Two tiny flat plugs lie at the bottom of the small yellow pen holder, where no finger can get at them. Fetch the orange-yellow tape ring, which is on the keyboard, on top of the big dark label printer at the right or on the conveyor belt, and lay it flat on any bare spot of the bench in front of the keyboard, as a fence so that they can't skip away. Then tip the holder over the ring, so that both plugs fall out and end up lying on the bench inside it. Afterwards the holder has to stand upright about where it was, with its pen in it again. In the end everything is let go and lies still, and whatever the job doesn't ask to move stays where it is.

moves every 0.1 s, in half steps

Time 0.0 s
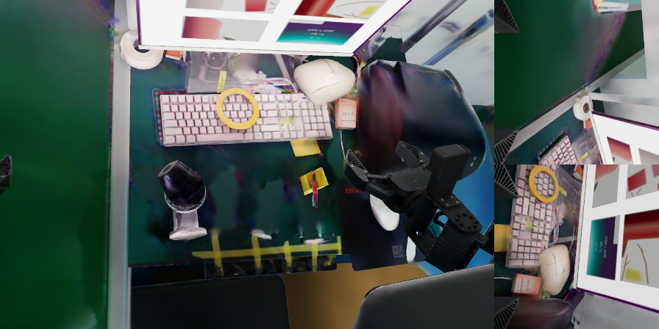C569 R603663311484558580598497522108e643648192 L436666300525559577595500469109e461648183

R503506496 L521504506500506500495
R504514490504500501500 L543510512498510502495
R503522484504498501495e537456452 L560514515497514504490
R500530478498498502495 L566514516497516504492
R506530479500498502493 L570516518498518502488
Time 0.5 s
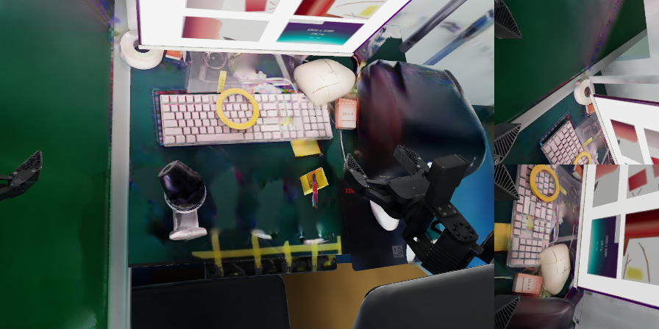C569 R604665309484555582598497522105e648642185 L447668302531561573592501460100e461648183

R505526483502498502495e525456460 L568516518498518502492
R506534477500498500494 L568514518499516504489
R508530479502498500500 L568512518499516504492
R504534476502498502494 L570514518498518502489
R506532477 L568514520497518504492
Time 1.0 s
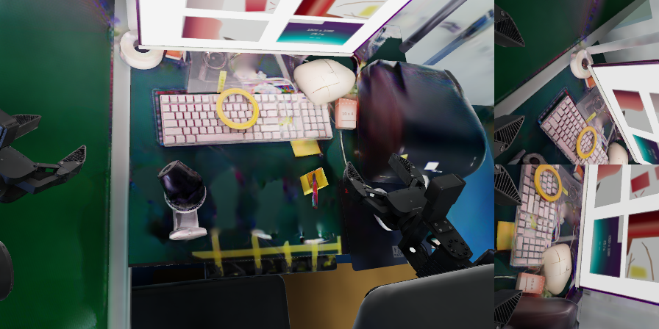C569 R606671306482550584597497523096e652632175 L465673307541563565584502446083e459647187

R506532477500500502494 L568514520497516504489
R505528481504500503500 L568514518498516502492
R506532479502498502494e509472481 L568514518500518502489
R506532479502498502495e509474485 L566516518499516504492
R508530479502498500494 L568516518497516504489
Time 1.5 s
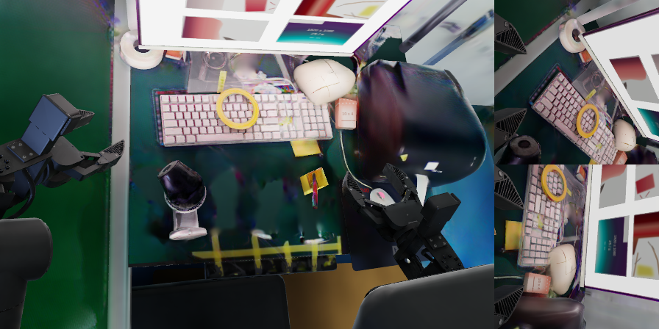C569 R608676302480546586597498524088e653626169 L482677311548566558575503434068e456648193

R506532479502500502500 L568516518498518502492
R507528481502500502494 L566516520498516502489
R508528479502500502500 L566518520498516502492
R507528481504500501494 L568516520497516504489
R505530481504500501500 L566516520499516504492
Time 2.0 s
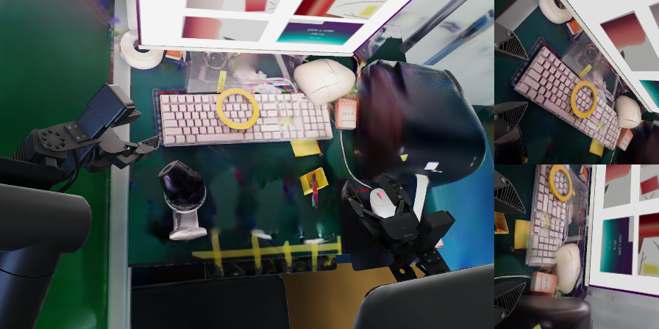C569 R610682298479542588597498524080e651623166 L499682315555568548565502424053e455649204

R505530481502498502495 L568516518500518502489
R507528481502498502500 L566518518498516502492
R509526481504500503495 L566516520497516504493
R507528481 L568516520497516504500
R507528481502500500500 L568516518498518502500
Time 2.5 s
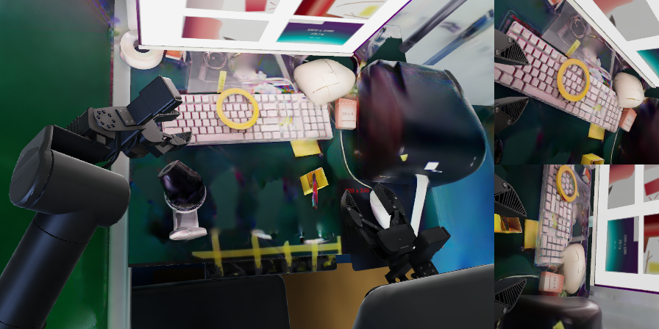C569 R612688294478539589597499525074e649623164 L516687320559571538553502415042e457649217

R505526483504498501500 L566516516498518502500
R505528481504498503500 L566516518500516502500
R507526481504500503500 L568516518500516502500
R507526483504500503500 L568518518498516502500
R507526483 L566518520497516504500
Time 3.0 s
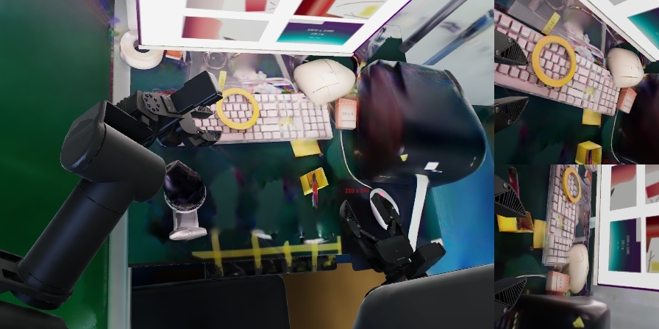C569 R614694290476535591597500526074e647624163 L532692324563573528540501409042e462650229

R507524485504500501500 L562516517499516504500
R504520489 L552512515500514502500
R502518490502500502500 L541510511498510502500
R501508494 L523504508
R501508494 L519502505500506500500
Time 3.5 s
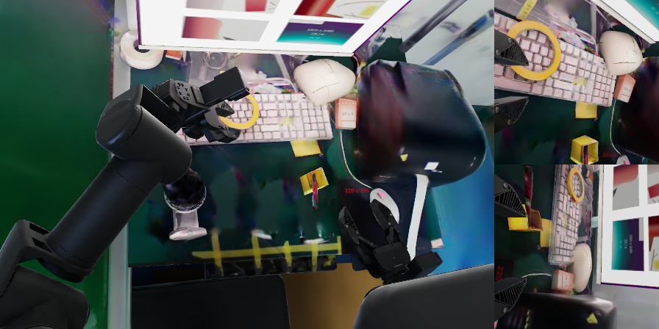C569 R615697287476533591597500526074e645625163 L543695327564574522532500405042e468649237

R501508494502498500500 L521506506
R499508494 L521506506500506500500
R501508496 L517504505
R499506496 L513502506
R499506496 L513502504500504500500
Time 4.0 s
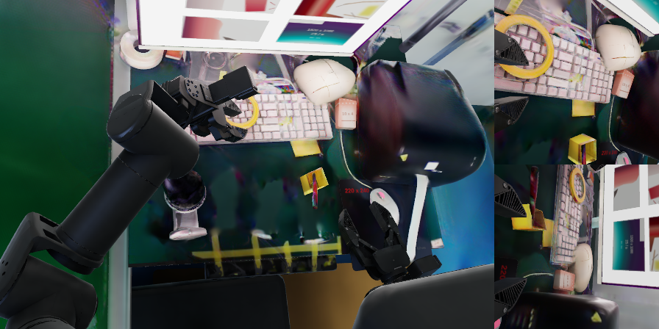C569 R616699286475532592597500526074e645626163 L547696328564574519529500404042e470649240

R498504498 L511502504
R498504498502500500500 L511502504
R498504498 L514502502500504502500
R499506496 L510500504
L506498503
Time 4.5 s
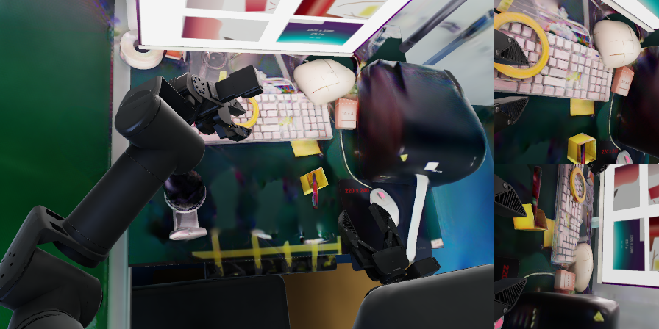C569 R616699286475531592597500526074e644627163 L549697328564575517527499404042e472649242

hold
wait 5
L507518507
L514538515
L515552517
L515554519
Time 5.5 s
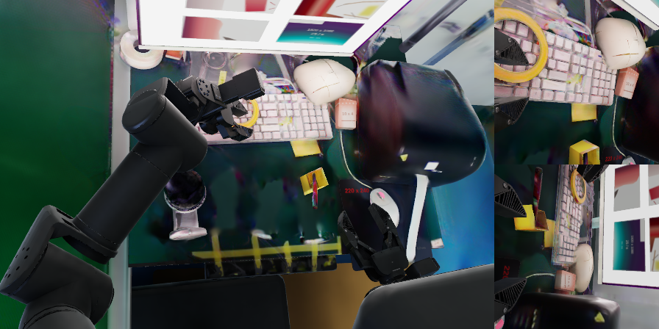C569 R615700286475531592597500526074e644627163 L552704331564574517526500403042e476649243

L508546512
L503536505
L500520502500498500460
L500508500500498500460e493496503
L498502500500500500470e491496503
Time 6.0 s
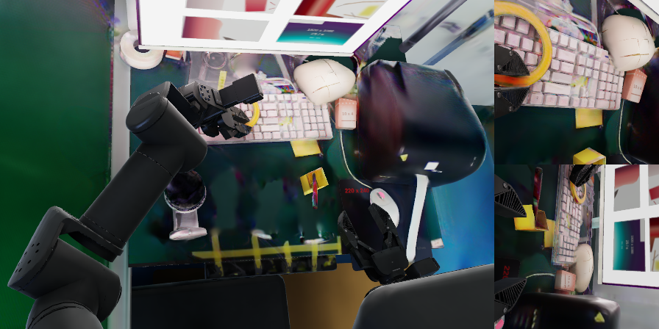C569 R615700286475531592597500526074e644627163 L553710332565574517527500404017e478649244

L496500501500500500484
L498500502500500500484
L498500500500500500484
L500478498
L500456500
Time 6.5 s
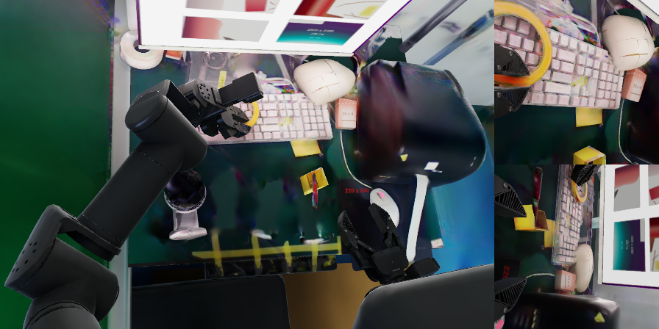C569 R615700286475531592597500526074e644627163 L553708332564575517526499404017e477649245

L500444502
L499440506
L499464504
L499486504
hold
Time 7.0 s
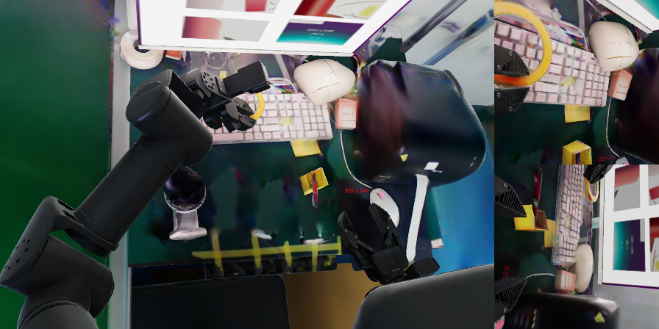C569 R615700286475531592597500526074e644627163 L553699332565574517526500403017e475648246

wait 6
L507504481
L513510460500498500490
L520514443
L526514435500498500490
L526510431500496500490
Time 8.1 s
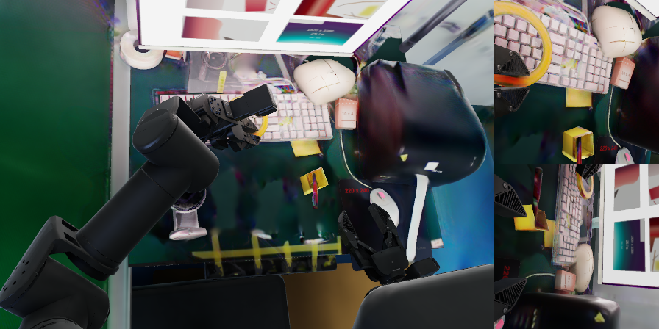C569 R615700286475531592597500526074e644627163 L556701321564575519529500404017e474652237

L527510430
L526508431
L526506431500498500490
L526506431
L529506428498498498490
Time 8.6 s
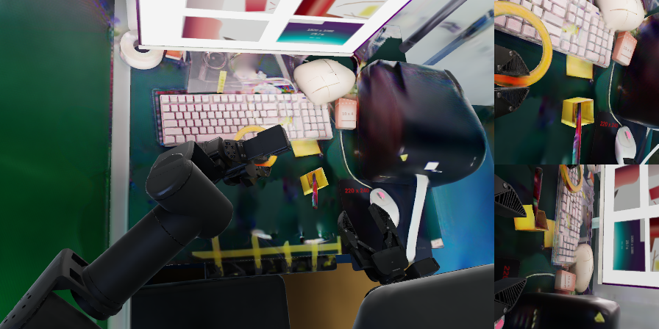C569 R615700286475531592597500526074e644627163 L562702305563575521531501405017e474656225

L527506430
L527506430498498500490
L526508431
L529508430500498500490
L527514430
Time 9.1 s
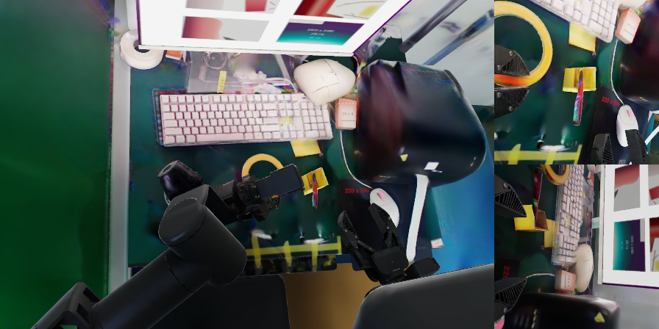C569 R615700286475531592597500526074e644627163 L568704288562575523534501406017e476658214

L529516430498498498490
L526520433
L525522437
L517514458498500500490
L514514468
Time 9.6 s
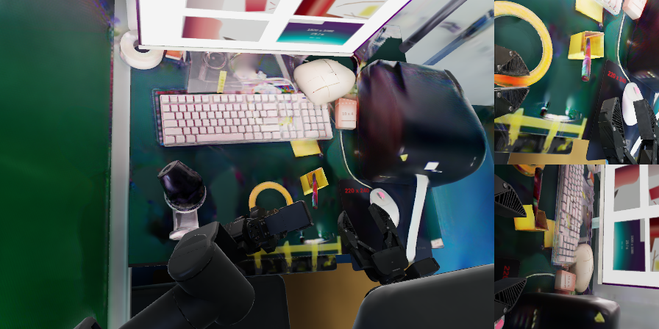C569 R615700286475531592597500526074e644627163 L573709275562575523535500406017e477659204

L513516474500498498490
L513518470
L508516475
L507510485500498500490
L503512492
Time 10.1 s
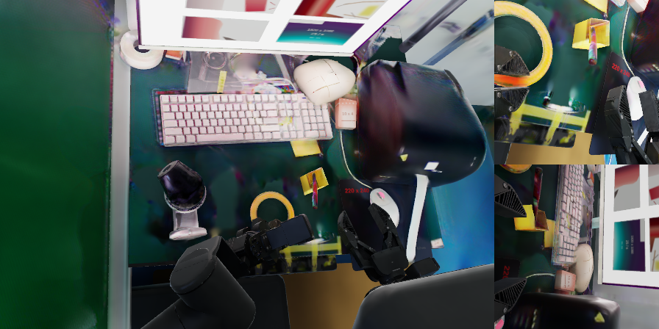C569 R615700286475531592597500526074e644627163 L574712270562574524537500407017e478658198

L505514495e495500505
L502514498e495500507
L500512502
L502510502
L502510500
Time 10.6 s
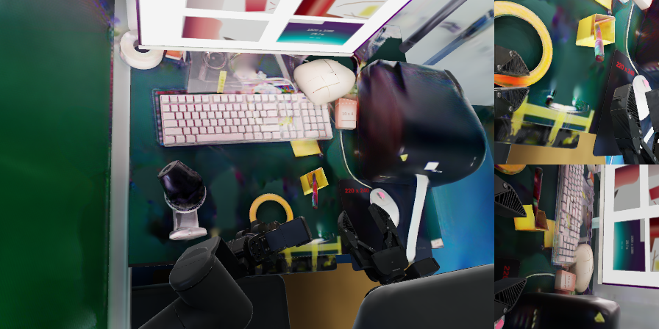C569 R615700286475531592597500526074e644627163 L575715270562574524537500407017e477658198

L502508500
L502504500
hold
hold
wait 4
L500500500500500500525
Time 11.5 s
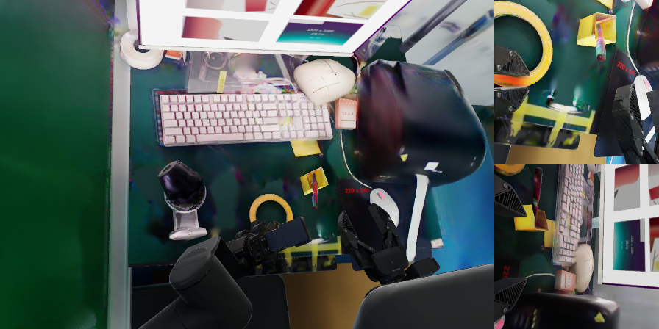C569 R615700286475531592597500526074e644627163 L575716270562574524537500407017e477658198

L500500500500500500525
L500500500500500500521
L500498500500500500508
L500480500
L500464500
